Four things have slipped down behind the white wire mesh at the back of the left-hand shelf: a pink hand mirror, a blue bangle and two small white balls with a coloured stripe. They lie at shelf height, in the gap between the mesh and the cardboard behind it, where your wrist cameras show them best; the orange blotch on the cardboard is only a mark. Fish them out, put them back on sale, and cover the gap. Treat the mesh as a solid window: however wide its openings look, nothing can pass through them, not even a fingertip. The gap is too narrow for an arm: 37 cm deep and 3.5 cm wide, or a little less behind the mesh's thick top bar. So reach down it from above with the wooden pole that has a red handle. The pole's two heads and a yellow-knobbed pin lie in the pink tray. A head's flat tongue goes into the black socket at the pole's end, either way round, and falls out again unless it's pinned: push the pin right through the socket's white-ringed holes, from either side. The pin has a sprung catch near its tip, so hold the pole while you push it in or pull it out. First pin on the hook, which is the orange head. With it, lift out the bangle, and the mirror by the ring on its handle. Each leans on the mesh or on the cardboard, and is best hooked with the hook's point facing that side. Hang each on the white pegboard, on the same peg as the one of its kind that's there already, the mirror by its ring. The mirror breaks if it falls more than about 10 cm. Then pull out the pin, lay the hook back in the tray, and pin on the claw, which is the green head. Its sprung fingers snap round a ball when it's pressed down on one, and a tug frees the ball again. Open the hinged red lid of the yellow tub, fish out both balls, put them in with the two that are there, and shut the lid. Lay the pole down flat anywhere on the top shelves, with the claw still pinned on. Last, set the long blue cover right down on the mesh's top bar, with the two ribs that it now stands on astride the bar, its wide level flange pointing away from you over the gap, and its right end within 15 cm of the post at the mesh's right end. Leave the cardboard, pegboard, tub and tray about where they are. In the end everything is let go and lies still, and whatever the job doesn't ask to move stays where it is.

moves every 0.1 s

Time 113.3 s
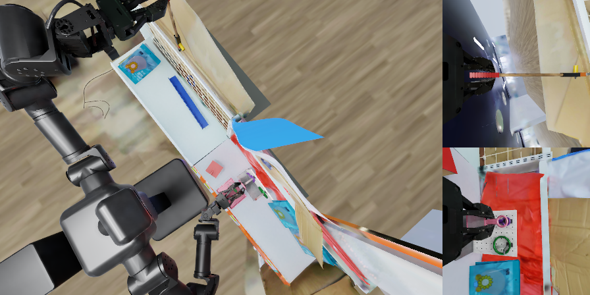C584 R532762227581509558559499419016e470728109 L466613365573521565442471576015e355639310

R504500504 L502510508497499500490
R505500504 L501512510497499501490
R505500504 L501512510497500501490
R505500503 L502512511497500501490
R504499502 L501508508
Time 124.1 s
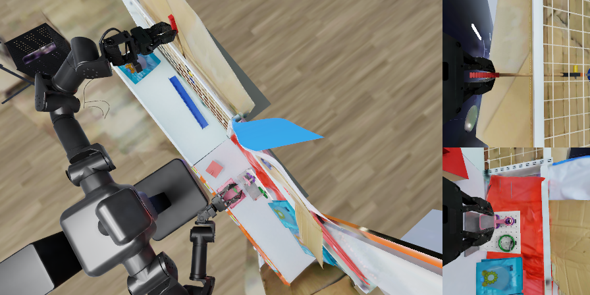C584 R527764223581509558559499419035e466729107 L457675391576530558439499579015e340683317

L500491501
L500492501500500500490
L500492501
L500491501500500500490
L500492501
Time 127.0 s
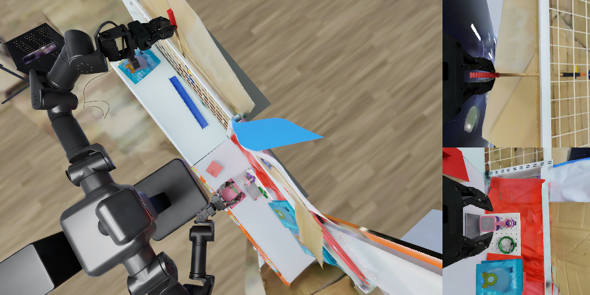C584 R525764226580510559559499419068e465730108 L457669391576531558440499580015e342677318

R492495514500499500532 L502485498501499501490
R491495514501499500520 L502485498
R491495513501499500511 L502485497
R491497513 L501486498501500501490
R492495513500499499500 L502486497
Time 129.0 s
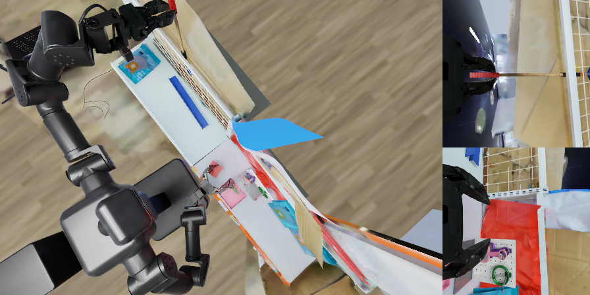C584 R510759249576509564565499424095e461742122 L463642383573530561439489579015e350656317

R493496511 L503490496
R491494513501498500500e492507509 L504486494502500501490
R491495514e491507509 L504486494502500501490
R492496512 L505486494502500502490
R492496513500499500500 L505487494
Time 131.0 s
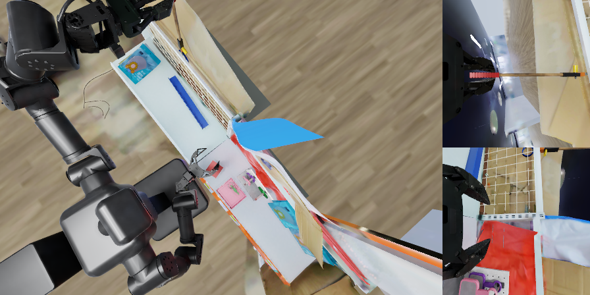C584 R494754273570510570571499429095e455751142 L468617369573525564441474577015e356639310

R494497509 L500492493502500500490
R494496509500499500500 L499491494503500499490
R493496511 L498491492
R492495513501499500500 L497488490503500499490
R492496513 L497488490504501500490
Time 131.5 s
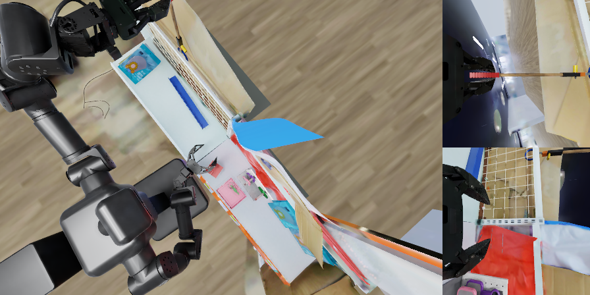C584 R491753278569510571572499430095e454752147 L468613365573522564441472576015e355638309

R492496512500499499500 L497488490503501500490
R491495512500498499500 L497489490503500499490
R492495512 L497488489503500499490
R494496510 L498492492
R497497505e508498506 L497490495502501499490
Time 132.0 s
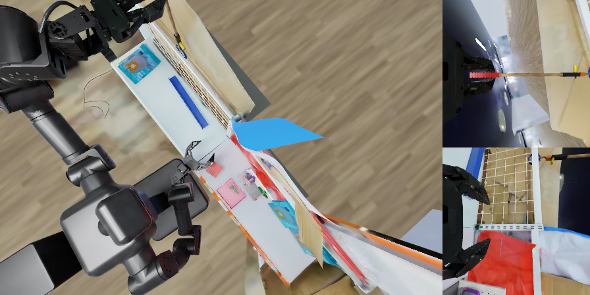C584 R488752283568510573573499432095e453752151 L466608361574518564442469575015e354637308

R499498502e511497503 L496489495
R500498501 L495487494502500499490
L496486493
L496486494502500499490
L496486494502501499490
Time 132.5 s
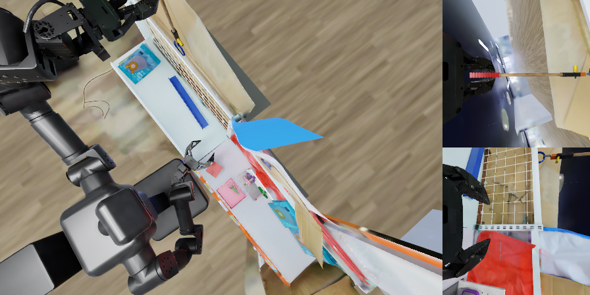C584 R488752283568509573573499432095e456751152 L464602358575515564442468575015e353635307

L495488495
Re509497501 L495487495501500499490
Re511497501 L495487495502500498490
L494487494
L494487495501501499490
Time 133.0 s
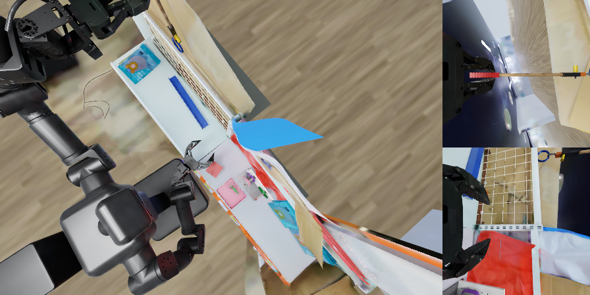C584 R488751283568509573573499432095e459751152 L461595355576512564442468575015e352633305

L494486495
L494486496501500498490
L497490496
Re507498501 L495494495
Re509497501 L492496492
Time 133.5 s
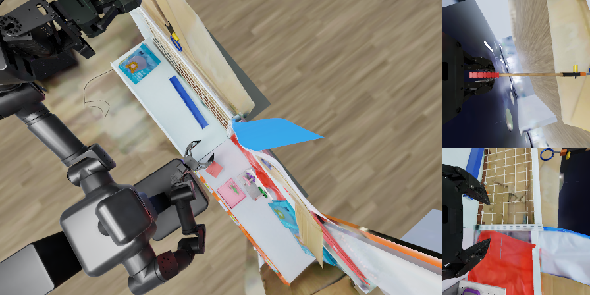C584 R488752283568509572573499431095e460750152 L458591353577511563442468575015e351632303

L490494490501500498490
L490494489
L490495490
L490495490501501499490
L492496492
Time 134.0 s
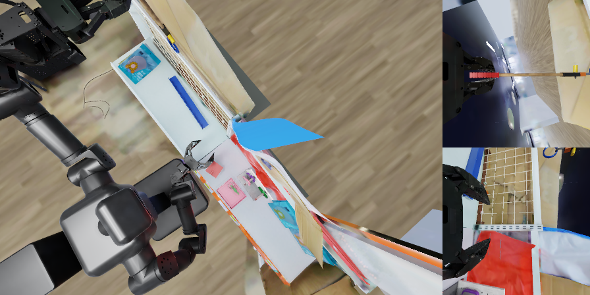C584 R488751283568509573573499432095e461750152 L453588348577508563442469575015e348633303

L492499492500500498490
Re507498501 L492500490
Re508497501 L491500488
L491500488
L491500489501500498490
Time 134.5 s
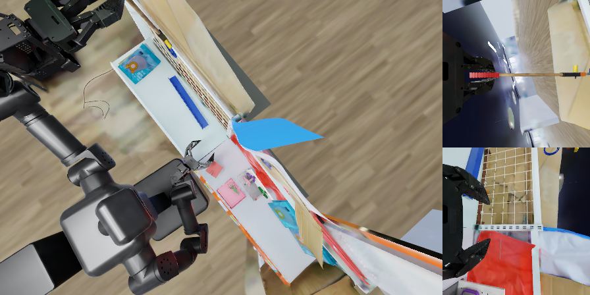C584 R488751283568509573573499432095e463749153 L449589343578507563442470575015e345635303

L491501489
L491501489
L494502488500500499490
L497504487
L499506487499500499490
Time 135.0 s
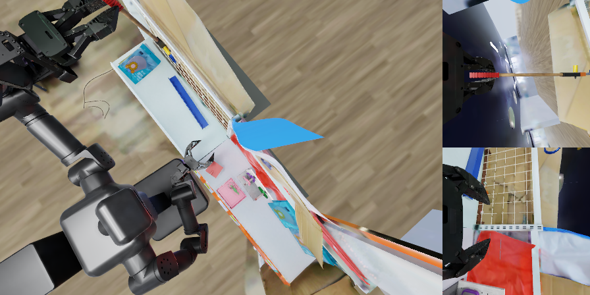C584 R488751283568509573573499432095e463749153 L446590336578505562441472576015e343638303

L499506488
Re507497501 L499506490499499500490
Re508497501 L503507491
L507508492498499500490
L509510492
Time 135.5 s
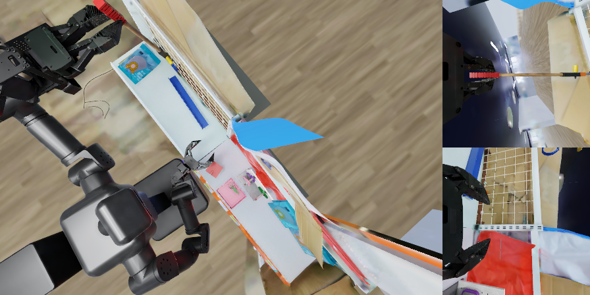C584 R488751283568509573573499432095e465748153 L447593330578506563440474576015e342638303

L509510492499498500490
L509510492498498500490
L507508495
L507508496
L508510494498499501490
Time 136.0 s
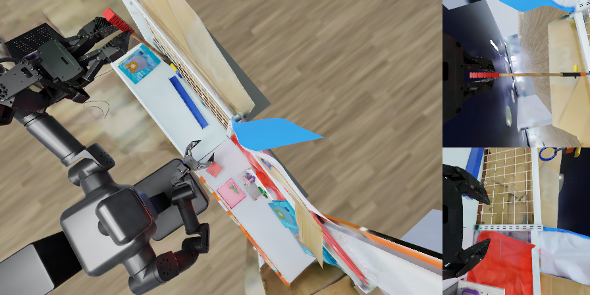C584 R488751283568509573573499432095e465748153 L450596326577507564439477576015e342638303

L510512492
L510511493498499501490
Re506497501 L510512493
Re507497501 L508510495499498501490
L508510495
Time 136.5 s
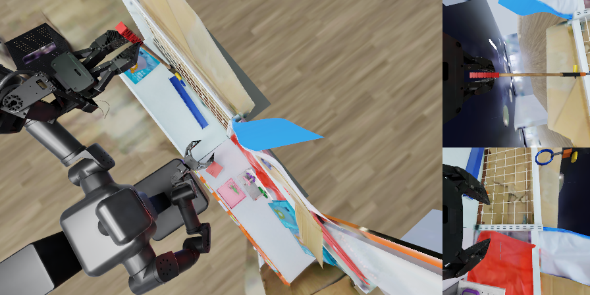C584 R488752283568509572573499432095e466748154 L453599323576508565438479575015e343637303

L509511493498499501490
L510512493
L510512493498499501490
L510512493
L508510495499499501490
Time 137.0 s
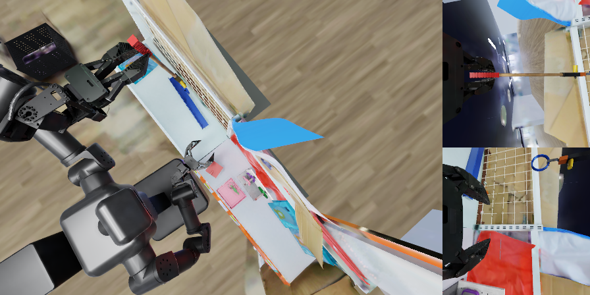C584 R488751283568509573573499432095e466748154 L458604318575510565437481575015e345635302

L507510495498498501490
L508511494
L510512492499499501490
L510513493498499501490
L509513493
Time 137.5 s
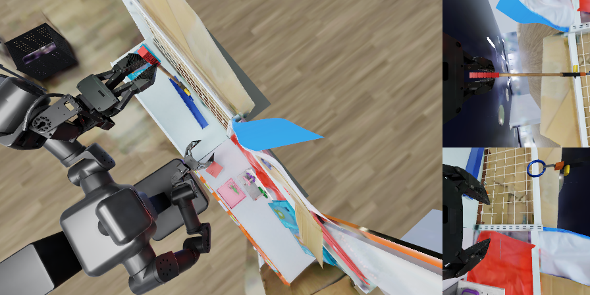C584 R488751283568509573573499432095e467748154 L462608314574512566436483575015e346633301

Re506497501 L507510495498499501490
Re506497501 L507510495
L508511494498498501490
L509513493
L510513493499499501490
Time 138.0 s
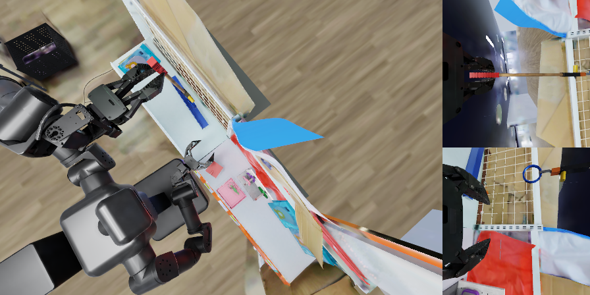C584 R488751283568509573573499432095e468747154 L465611310573514567434485574015e349631300

L509513493498499501490
L507511495
L507510495499499500490
L508511494498498500490
L509513492
